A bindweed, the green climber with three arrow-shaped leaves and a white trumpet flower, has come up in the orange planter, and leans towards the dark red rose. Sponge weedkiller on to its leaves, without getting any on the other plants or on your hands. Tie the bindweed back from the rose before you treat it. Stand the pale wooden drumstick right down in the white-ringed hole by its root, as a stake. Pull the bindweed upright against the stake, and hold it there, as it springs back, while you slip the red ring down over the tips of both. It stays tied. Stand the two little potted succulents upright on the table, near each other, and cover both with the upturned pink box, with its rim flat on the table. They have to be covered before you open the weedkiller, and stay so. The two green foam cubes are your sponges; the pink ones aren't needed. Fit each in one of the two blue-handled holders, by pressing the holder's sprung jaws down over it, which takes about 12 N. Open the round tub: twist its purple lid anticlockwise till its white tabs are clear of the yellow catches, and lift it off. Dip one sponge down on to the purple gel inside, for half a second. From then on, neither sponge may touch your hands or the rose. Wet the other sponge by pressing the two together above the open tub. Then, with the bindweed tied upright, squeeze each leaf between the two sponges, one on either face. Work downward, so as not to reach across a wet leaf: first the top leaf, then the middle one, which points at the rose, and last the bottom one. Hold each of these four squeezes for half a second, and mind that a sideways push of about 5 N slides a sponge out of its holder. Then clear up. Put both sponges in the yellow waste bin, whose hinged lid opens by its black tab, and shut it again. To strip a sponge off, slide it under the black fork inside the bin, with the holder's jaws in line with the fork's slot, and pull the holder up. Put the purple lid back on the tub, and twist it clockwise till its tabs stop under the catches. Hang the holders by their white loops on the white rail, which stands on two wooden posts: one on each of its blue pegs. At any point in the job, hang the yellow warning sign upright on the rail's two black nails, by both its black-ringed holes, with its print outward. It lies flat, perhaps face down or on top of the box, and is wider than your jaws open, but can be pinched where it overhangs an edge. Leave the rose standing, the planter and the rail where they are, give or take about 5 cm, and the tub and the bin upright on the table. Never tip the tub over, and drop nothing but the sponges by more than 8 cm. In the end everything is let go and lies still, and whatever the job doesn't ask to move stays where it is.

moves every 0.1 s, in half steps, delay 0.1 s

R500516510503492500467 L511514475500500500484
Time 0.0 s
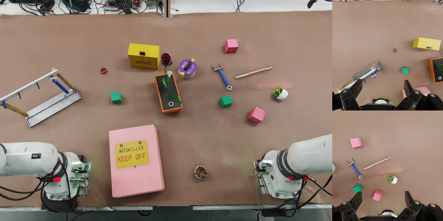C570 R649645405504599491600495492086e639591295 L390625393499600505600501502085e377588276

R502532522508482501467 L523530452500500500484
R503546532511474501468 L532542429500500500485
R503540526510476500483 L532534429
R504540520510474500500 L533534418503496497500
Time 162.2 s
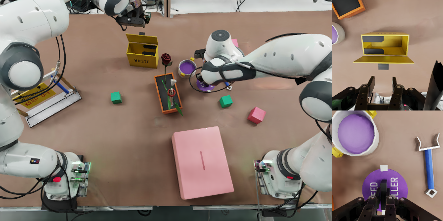C570 R557743378502600498597498525012e606602303 L466697435505598521401502513038e392614325

R513526484505506503490 L448470421
R502524496505506503490 L462482432
R491520508504506505490 L477494444
R484518516504506505490 L490506454
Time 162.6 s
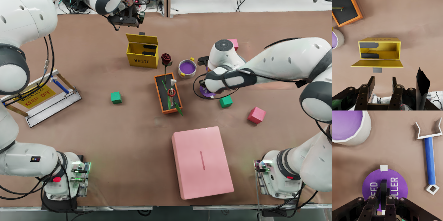C570 R561750373503600498597498525012e606602303 L460691430504598520401501513038e389608320

R478516521504506505490 L497510461
R478516523504506505490 L498510466
R476518525504506505490 L497508468
R476518525504506505490 L499506470
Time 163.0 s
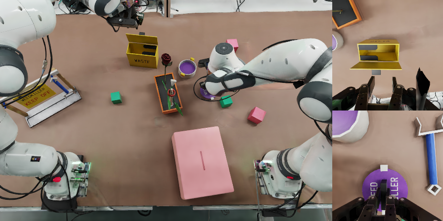C570 R562753372503600499597497525012e605603304 L459692429503598520401500513038e388607318

R475518523502506506490 L499504470
R474516524502506506490 L499504470
R475512526502506506490 L500504469
R475508526502506506490 L500504469
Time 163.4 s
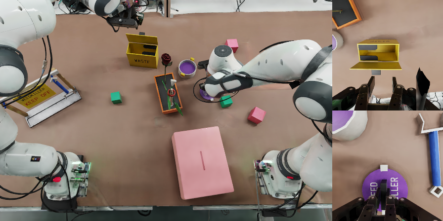C570 R562756372504600499597497526012e603604305 L460692429503598520401501513038e388607318

R475504529504506507490 L497504471
R475500529504506507490 L496504473
R475500529502506506490 L495506475
R478500526502506506490 L495506475e488490489
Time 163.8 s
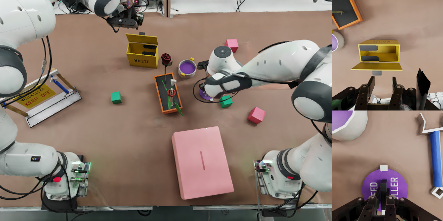C570 R562756372504600499597497526012e603605305 L460691428504598520401501513038e388606318

R478500526502506506523 L497506477
R478500526502506506523 L497506477
R478500526502506506523 L493508479
R478500526502506506513 L495510481
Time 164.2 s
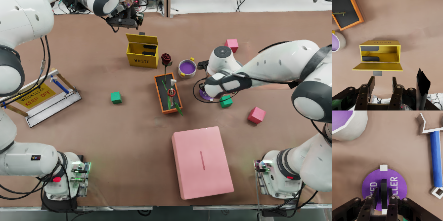C570 R562756372503600500597497525027e603605305 L460691427505598519401502513038e387606318

R479502525501504504500 L495510481
R484502521 L495510481
R490504513 L495510481
R496502508 L495508481
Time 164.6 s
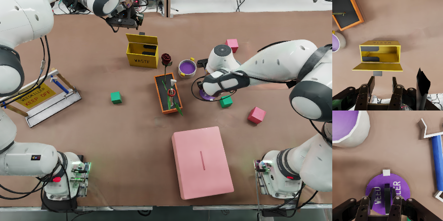C570 R560756374501600500597499523035e602606306 L460691427505598519401503513038e387606318

R498500504 L495508481
R498498504 L496508483
R498498504 L496508483
R498498504 L495508481
R498498504 L495508481
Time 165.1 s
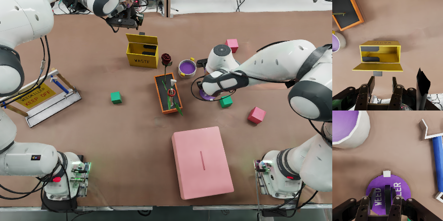C570 R559756375501600500597499523035e602606306 L460691427505598519401503513038e387606318

L495508481
L493508482
L493508482
L494506484
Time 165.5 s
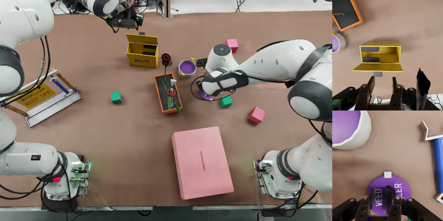C570 R559756375501600501597499523035e602606306 L460692427505598519401502513038e387606318

L494504487
L495502488
L494502489
L494502489
L493502488
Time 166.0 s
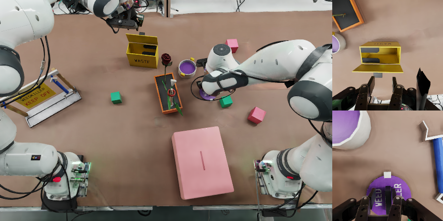C570 R559756375501600500597499523035e601606306 L460692426505598518401502513038e387606318

L494502489
L494502489
L495502491
L496502493
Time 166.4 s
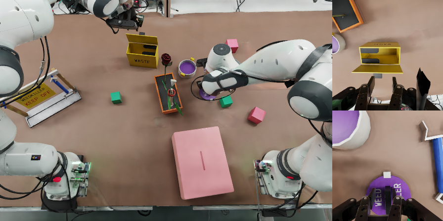C570 R559756375501600500597499523035e602606306 L460692426504598518401502513038e387605317

L496502493
L496502493
L496502493
L496502493
L496500493
L496500493
L496500495
L496500495
L497500497
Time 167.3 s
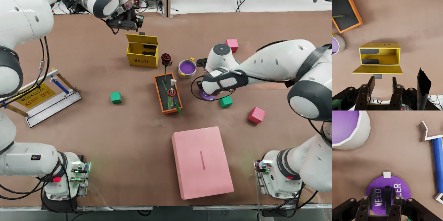C570 R559756375501600500597499523035e602606306 L460692425504598518401502513038e387605317

L497502497
L497502497
L497502497
L497502497
L497500497e499496496
L494494499504496502500e499494493
L489486506508494504500e497492490
L483478511514490504500e494488484
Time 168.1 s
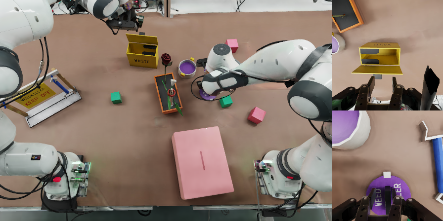C570 R559756375501600500597499523035e602606306 L459692425504598519401502512038e387605316

L477468516517486504500e493484479
L474460519521484503500e493480472
L468452521525482505500e490476466
L467444522529480504500e491472461
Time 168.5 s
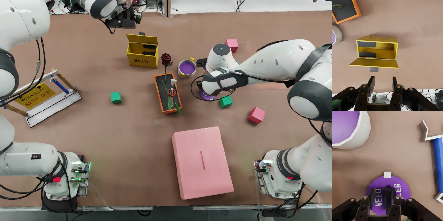C570 R559756375501600500597499523035e601606306 L457688428501596528400500505038e386603314

L465436521534478503500e489470455
L466428518537476501500e489468449
L464424516540476501500e491466442
L465418511541476500500e493466438
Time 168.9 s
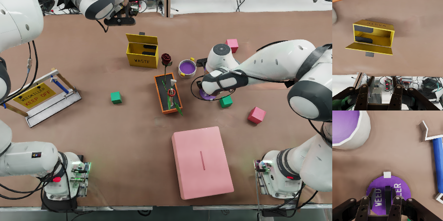C570 R559756375501600500597499523035e601606306 L453678432497590544400499494038e384599308

L467416507544478497500e495466431
L472414500546480496500e497466427
L475414495547482495500e500468422
L479418487546484493500e505470418
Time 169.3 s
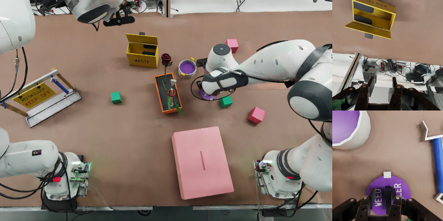C570 R559756375501600500597499523035e601606306 L450666434493578562401504484038e384595300

L485422479546488490500e510472414
L489428471546490490500e513474412
L492436462545494489500e517478408
L495448453539496488500e522482407
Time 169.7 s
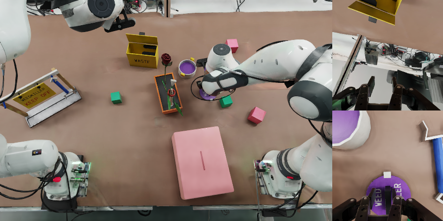C570 R559756375501600500597499523035e601606306 L450657432493562578403513481038e385591290

L497464446537500488500e528486405
L493482441531502490500e536490403
L489500436526504491500e542496403
L487516431521506491500e548502404
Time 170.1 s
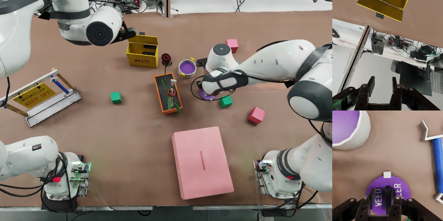C570 R559756375501600500597499523035e601606306 L451655424498549587404522486038e388589279

L479528427516506492500e553506404
L470542423511504494500e559512405
L459554422506502495500e563518407
L448564421502500499500e568524410
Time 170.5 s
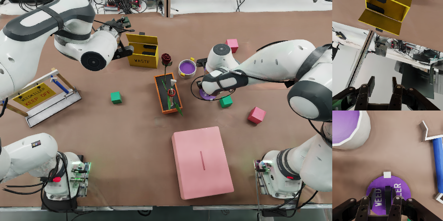C570 R559756375501600500597499523035e601606306 L449666412504546589404526491038e394590268

L435572421497498500500e572528415
L422578422494494502500e576534419
L409580422490490503500e577538424
L398578421488486505500e578542428
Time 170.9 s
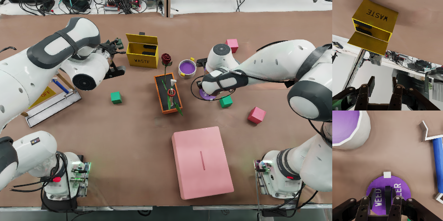C570 R559756375501600500597499523035e601606306 L439685399504552585404525489038e402592259

L388572421487482506500e577546433
L381566422488478507500e578550438
L377556423486476509500e577552442
L375548424488474510500e574554449
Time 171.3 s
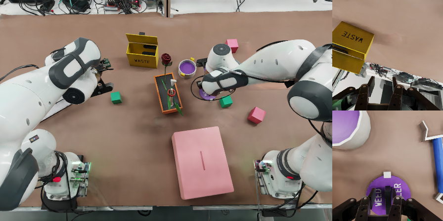C570 R559756375501600500597499523035e601606306 L419703384495563577405520477038e411597253

L378536427489472512500e570554453
L382526429492472512500e567554458
L387516435493472514500e561552460
L396506440495474512500e554550465
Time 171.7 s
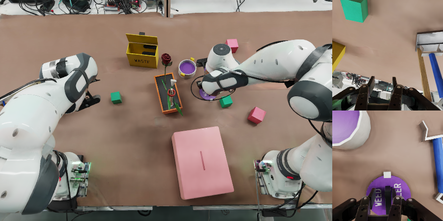C570 R559756375501600500597499523035e601606306 L397715369480572567409510461038e419602250

L410498447497476513500e550548469
L422490456499478511500e544544472
L435484465500480510500e538540477
L455480477502484509500e532534479
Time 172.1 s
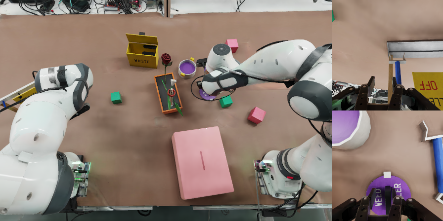C570 R559756375501600500597499523035e601606306 L379720356466575557415502447038e425607248

L471476490504490507500e525530480
L489474506507496505500e517524480
L505472519508500504500e512518480
L516470526510502502500
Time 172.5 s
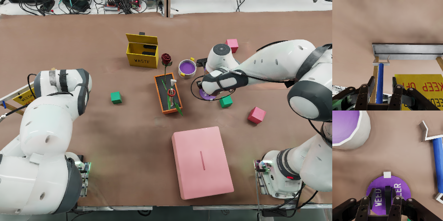C570 R559756375501600500597499523035e601606306 L372721350459575552419497441038e428610247

L521470529508504501500
L523472531508506501500
L524472532508506501500
L524472532508506501500
L524472532508506501500
L524472532508506501500
L524472532508506501500
L525472531508506501500
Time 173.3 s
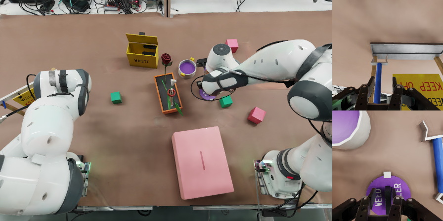C570 R559756375501600500597499523035e601606306 L371721350459575552420497440038e429611247

L522476526508504501500
L517484514506504501500
L512492505
L510496502
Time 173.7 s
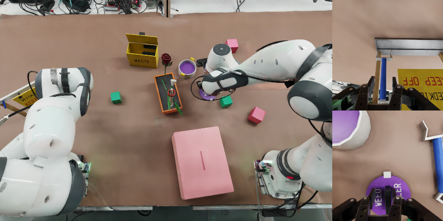C570 R559756375501600500597499523035e601606306 L373718353459573555419498441038e429611246

L508496501
L508498501
L508498501
L508498501
L508498501
L508498501
L508498501
L506498501
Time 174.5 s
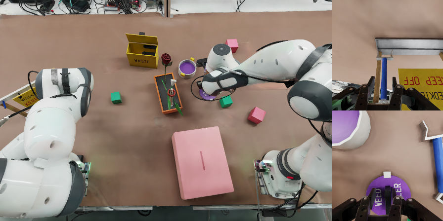C570 R559756375501600500597499523035e601606306 L373718353459573555419499442038e429612246

L503498500
hold
hold
hold
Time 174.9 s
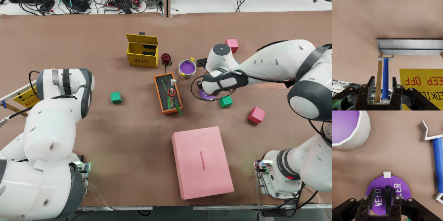C570 R559756375501600500597499523035e602606306 L374718354460572556418499442038e429612245

hold
R500470497 L487516513
R502440496 L478534526
R502438496 L478536526
R509420482504500507500 L477548529
R517414470507500512500 L485556528495502491500
R527410460510500515500 L493562532495504488500e452438599
